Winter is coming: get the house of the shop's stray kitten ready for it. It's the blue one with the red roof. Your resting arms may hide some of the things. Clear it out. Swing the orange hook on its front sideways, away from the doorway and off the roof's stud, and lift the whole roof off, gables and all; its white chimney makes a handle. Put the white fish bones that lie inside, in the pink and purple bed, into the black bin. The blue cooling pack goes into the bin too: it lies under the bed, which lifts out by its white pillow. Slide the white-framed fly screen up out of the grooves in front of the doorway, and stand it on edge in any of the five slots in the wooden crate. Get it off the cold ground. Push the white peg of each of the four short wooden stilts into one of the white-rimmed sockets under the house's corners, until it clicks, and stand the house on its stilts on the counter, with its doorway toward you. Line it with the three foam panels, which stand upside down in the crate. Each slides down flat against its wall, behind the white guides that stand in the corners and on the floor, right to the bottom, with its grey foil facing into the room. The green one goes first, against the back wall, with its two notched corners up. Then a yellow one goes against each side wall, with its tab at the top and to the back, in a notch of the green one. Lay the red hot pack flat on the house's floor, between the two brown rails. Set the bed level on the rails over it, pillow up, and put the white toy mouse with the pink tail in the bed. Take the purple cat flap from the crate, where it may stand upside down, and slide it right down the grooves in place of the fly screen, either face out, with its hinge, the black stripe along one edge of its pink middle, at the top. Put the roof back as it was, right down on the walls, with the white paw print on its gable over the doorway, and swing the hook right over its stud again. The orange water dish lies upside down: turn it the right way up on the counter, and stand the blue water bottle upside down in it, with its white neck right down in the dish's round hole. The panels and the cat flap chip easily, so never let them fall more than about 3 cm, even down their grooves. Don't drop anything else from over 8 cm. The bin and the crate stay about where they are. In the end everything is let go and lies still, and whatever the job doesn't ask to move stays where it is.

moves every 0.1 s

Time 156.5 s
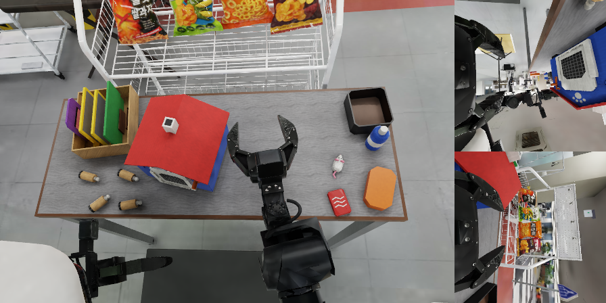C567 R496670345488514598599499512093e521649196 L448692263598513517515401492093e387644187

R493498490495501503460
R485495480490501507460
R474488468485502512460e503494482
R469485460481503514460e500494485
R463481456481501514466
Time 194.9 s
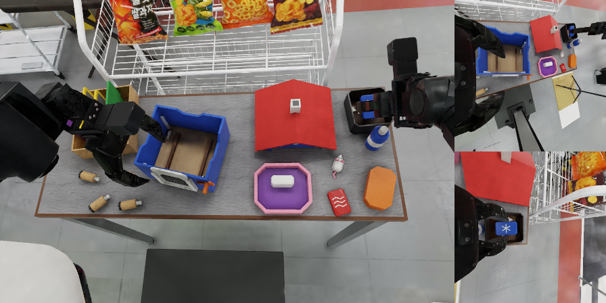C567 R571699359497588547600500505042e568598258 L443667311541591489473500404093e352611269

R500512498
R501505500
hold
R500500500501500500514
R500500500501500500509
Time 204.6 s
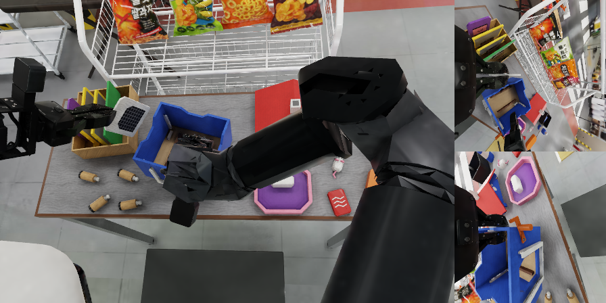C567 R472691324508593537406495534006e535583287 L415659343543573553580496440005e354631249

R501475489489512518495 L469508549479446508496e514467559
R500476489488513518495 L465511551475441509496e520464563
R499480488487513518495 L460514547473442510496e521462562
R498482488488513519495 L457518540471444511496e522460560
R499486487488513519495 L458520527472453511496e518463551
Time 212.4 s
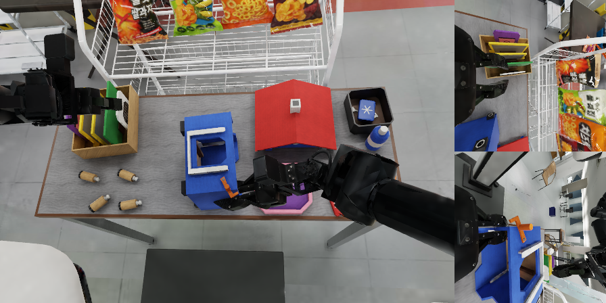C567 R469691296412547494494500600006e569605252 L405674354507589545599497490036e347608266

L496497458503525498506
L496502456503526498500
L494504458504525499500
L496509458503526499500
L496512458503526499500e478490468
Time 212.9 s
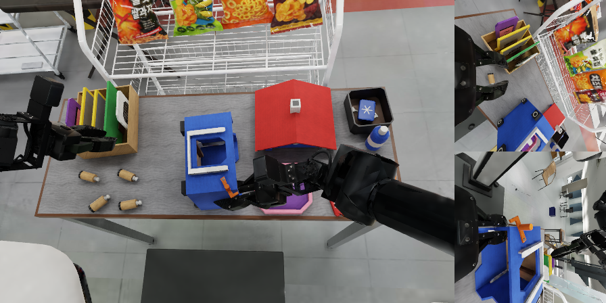C567 R469691296412547494494500600006e569605252 L406676332533585540582495444039e331601251

L495517460503525499500e481491468
L496521459503525498500
L496525460503526498500
L496530458502526499500
L496531459502526499500
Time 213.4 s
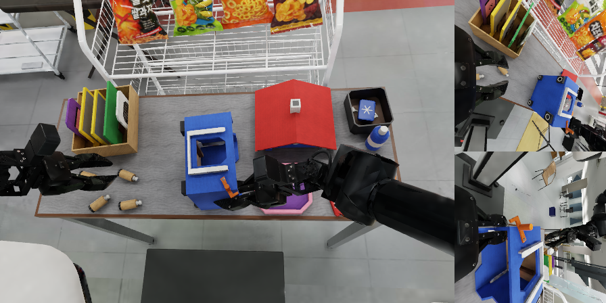C567 R469691296412547494494500600006e569605252 L407686313554580525545497411039e324596238

L496532460502526499500
L494528467502521500500
L495523472501516500500
L496515483500510499500
L496510490500506500500
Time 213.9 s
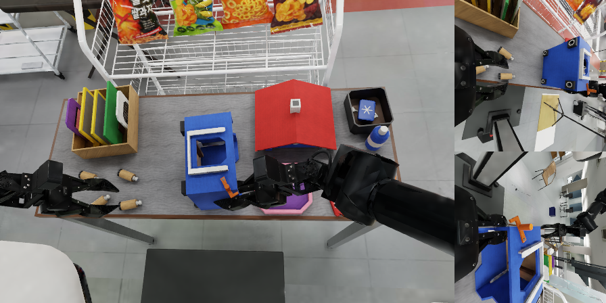C567 R469691296412547494494500600006e569605252 L406696300561579509515500401039e324597235

L498504496500503500500
L500502498
hold
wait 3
L500506500500499500500
L502512500501498500500
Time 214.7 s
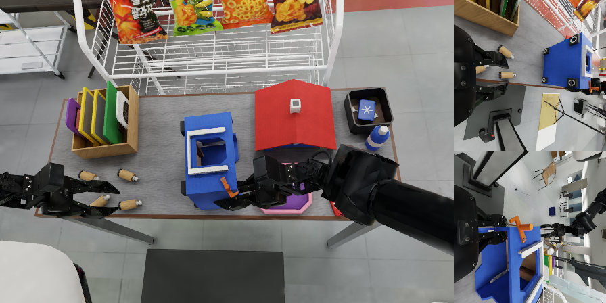C567 R469691296412547494494500600006e569605252 L406699299561579509514500401039e324599235

L503519499
L504522499
L503520500
L503516500
L502510500
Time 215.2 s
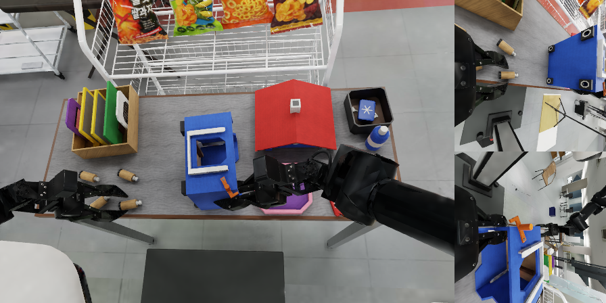C567 R469691296412547494494500600006e569605252 L407708299561579509515500401039e327604236

L501506500
L501503501
hold
L500501501500499500461
L500501501500499500461
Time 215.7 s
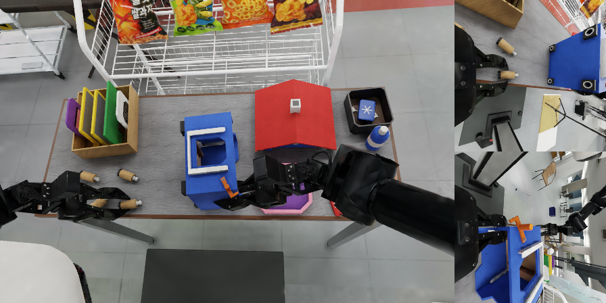C567 R469691296412547494494500600006e569605252 L408709299561579509515500401029e327605237

L500500500500500500471
L500500501500500501479
L500500501500500501479
L500500500500500500479
hold
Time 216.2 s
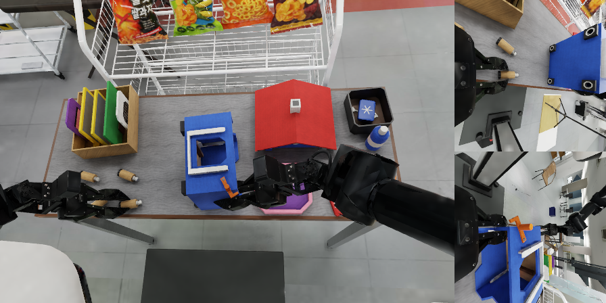C567 R469691296412547494494500600006e569605252 L408709299561579509515500401021e327605237

hold
L502492500
L504484500
L522479502501502500490
L538479503501503500490
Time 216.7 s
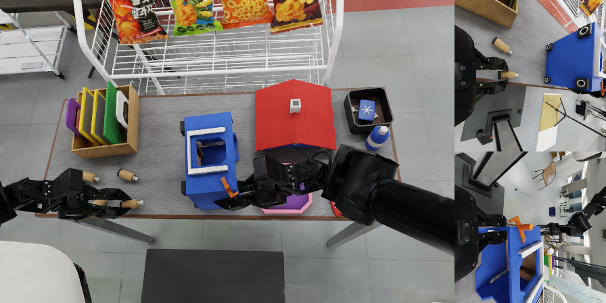C567 R469691296412547494494500600006e569605252 L413704298560580508514499401021e328605238

L551484501501504499490
L550492502501504499490
L550503500501505499490
L549511499501504500490
L536512500e523526509
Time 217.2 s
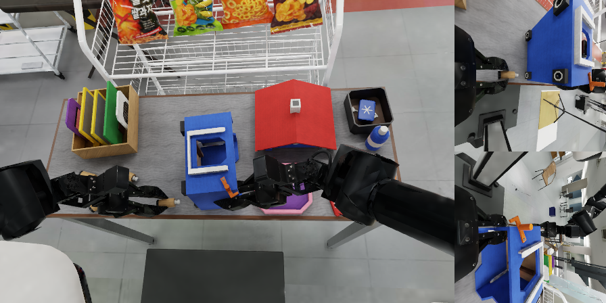C567 R469691296412547494494500600006e569605252 L437705298561579504507500400021e337615247

L524508501e517520504
L511505502
L507502501
L502501502
hold
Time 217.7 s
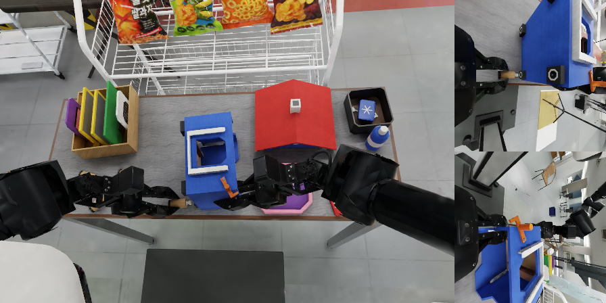C567 R469691296412547494494500600006e569605252 L443707298561579504507500400021e341620248

hold
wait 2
L502499501
L504498501500501500490
L507498501
L508499501
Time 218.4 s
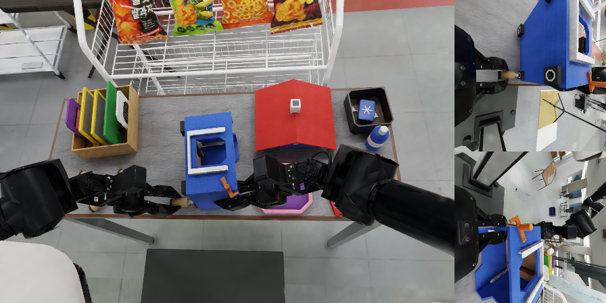C567 R469691296412547494494500600006e569605252 L444707298561579504507500400021e343621249

L507499500
L505499501
L505499501
L506499501
L506499501
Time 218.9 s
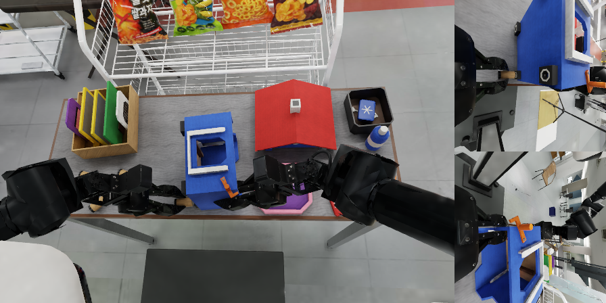C567 R469691296412547494494500600006e569605252 L447707298561579504506500400021e344622250

L507499500
L507499500
L506499501
L504499501
L504499500
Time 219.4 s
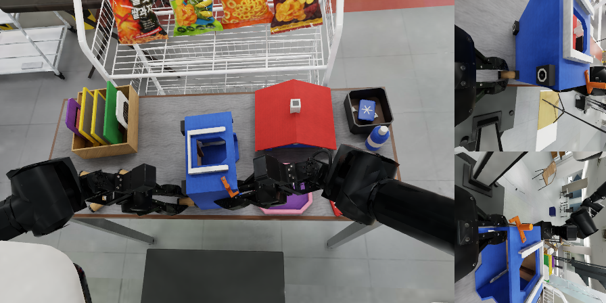C567 R469691296412548494494500600006e569605252 L449707299560580504507500400021e346623251

L504499499
L504499499
L504499500
L504499500
L504499499
L503499499
L503498499500500499519
L503498499500500499519
L502498499500500499516
L501498500501500499507
L495491500
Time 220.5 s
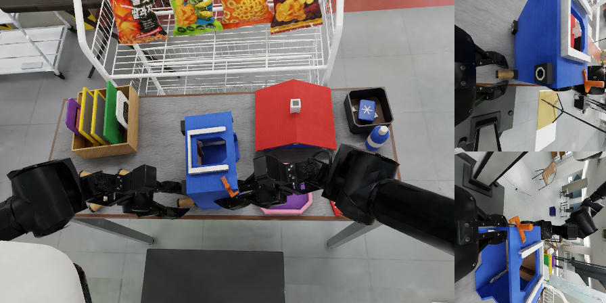C567 R469691296412548494494500600006e569605252 L449706298561579504507500400039e345622251

L488485500
L477482506500503502500
L468481511500506504500
L459487522502510507500
L455493526503514508500
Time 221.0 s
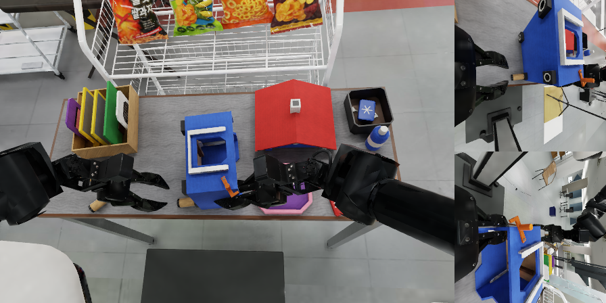C567 R469691296412548494494500600006e569605252 L435699302556583497494501400039e339614252

L451497530503514509500
L450498530502513509500
L451497530502513509500
L450497529503514509500e502493509
L458497525502511508500e503496508
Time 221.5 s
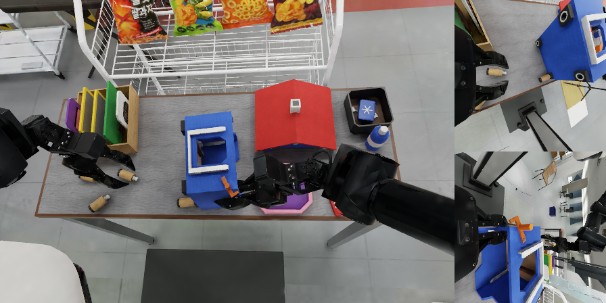C567 R469691296412548494494500600006e569605252 L410698316540591487468501405039e338607257

L469497521502508506500
L481497514501506504500
L487498508500504502500
L495499504
L498500502
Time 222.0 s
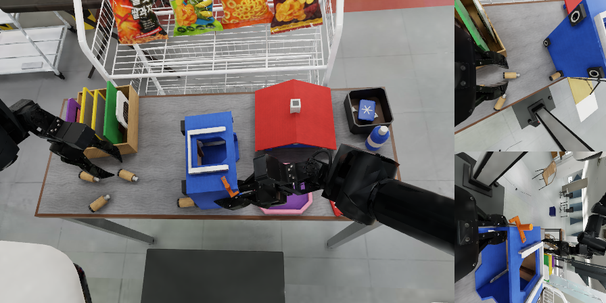C567 R469691296412548494494500600006e569605252 L402697321535593485460500408039e340606260

hold
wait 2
L501505499500499501500
L502511498
L504519497
L503524497
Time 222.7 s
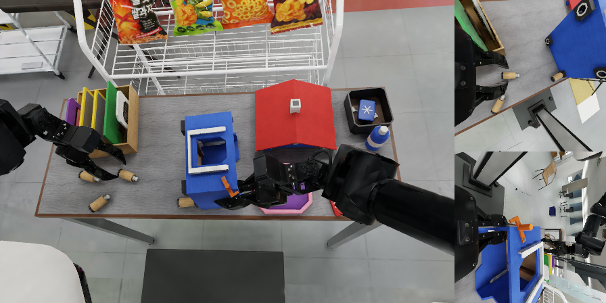C567 R469691296412548494494500600006e569605252 L403702321534593486461500408039e341608261

L502522497
L502518498
L501511499
L500507499
L500504500
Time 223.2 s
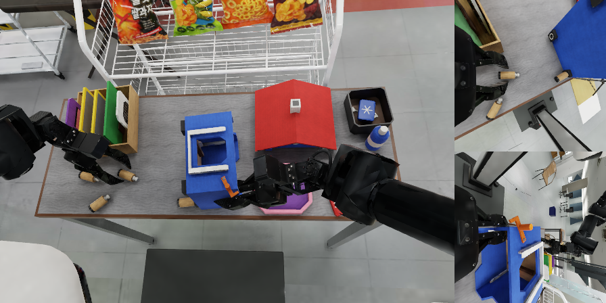C567 R469691296412548494494500600006e569605252 L404709320534593485461500408039e344611261

L500503500
L500501500500499500461
L500501500500499500461
L501501500500499499471
L500500500500500499479
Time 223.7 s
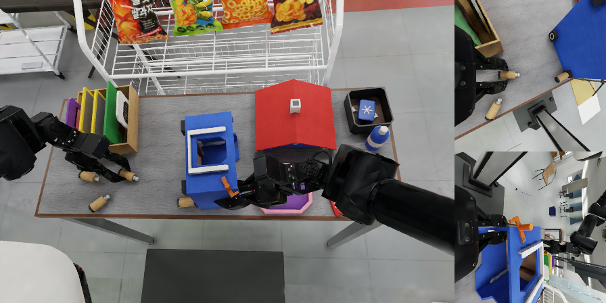C567 R469691296412548494494500600006e569605252 L404709320534593485461500408021e344611261

L500500500500500500479
L499500500500499500479
hold
hold
hold
L500491500
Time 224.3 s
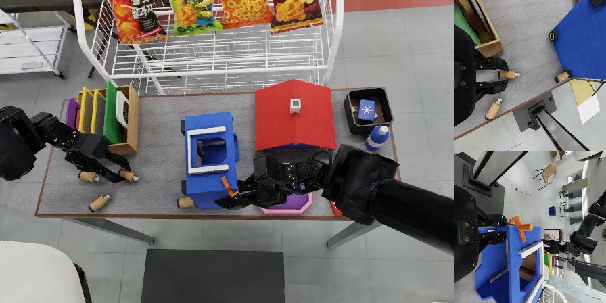C567 R469691296412547494494500600006e569605252 L404709320535593485462500408021e344611261

L500481500
L511475507501496500490
L521474513501492500490
L536482516501488499490
L544492520501485499490
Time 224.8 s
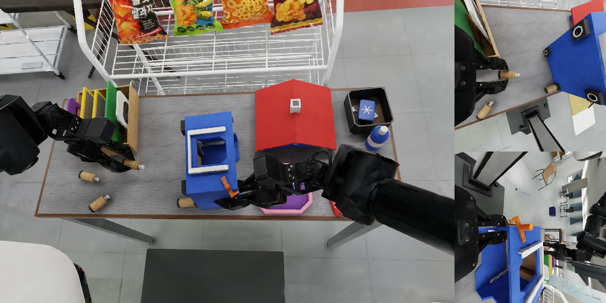C567 R469691296412547494494500600006e569605252 L413700325536593492477500403021e346610263

L549501519500485499490
L548505519500485499490
L546510518500485500490
L544515518500485500490
L534513511500491499490e533519505
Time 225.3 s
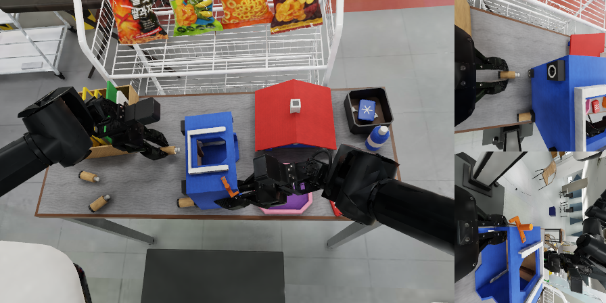C567 R469691296412547494494500600006e569605252 L433704335536593502503500400021e361618271

L523509504500496499490e522514501
L511506502
L508503501
L503501502
hold
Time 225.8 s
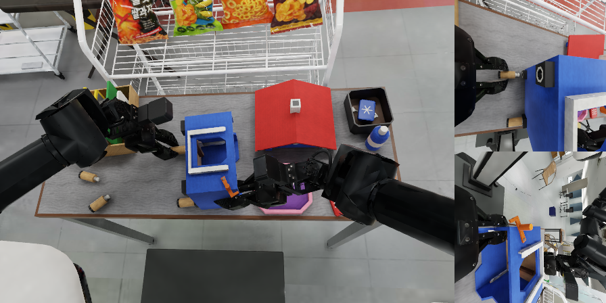C567 R469691296412547494494500600006e569605252 L440707336537593503507500400021e368621271

hold
hold
L502499501
L504499501500501500490
L506499501
L508500501
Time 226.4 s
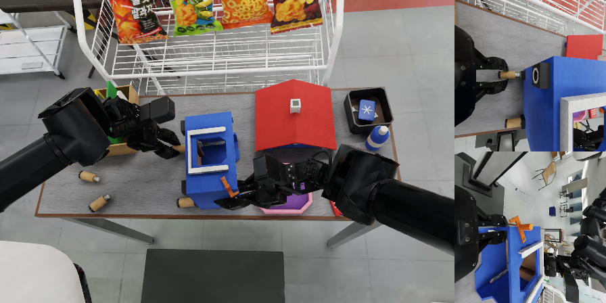C567 R469691296412547494494500600006e569605252 L441707336537593503506500400021e369621272

L507500500
L505500500
L505500500
L506499500
L507499500
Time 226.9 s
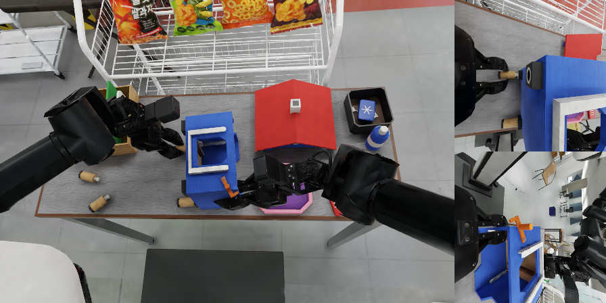C567 R469691296412547494494500600006e569605252 L444707336537593502507500400021e371622272

L509499500
L507500501
L507500501
L504500500
L503499500
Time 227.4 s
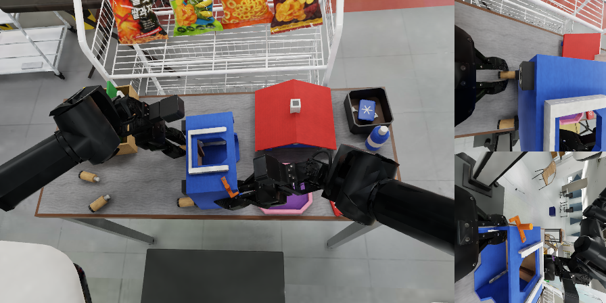C567 R469691296412547494494500600006e569605252 L446707336536593502507500400021e373622273

L503499500
L503499500
L503499500
L503499500
L503499500
L503499500
L502499500500500500519
L502499500500500500519
L502499500500501500516
L500499500500500500507
L496491499
